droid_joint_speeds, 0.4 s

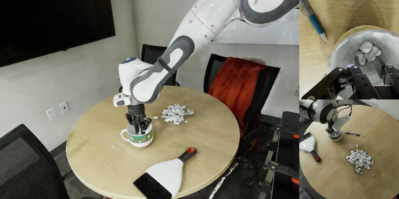R joints -1 61 13 -77 -17 136 -73, 716 111 62, 0 0 -100, -100 1 0, 31. Camera 267 577 581, 55 -69 -48, -81 -57 -11

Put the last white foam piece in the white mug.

[-0.13, -0.39, 0.06, -0.29, 0.05, -0.12, -0.07, 0.48]
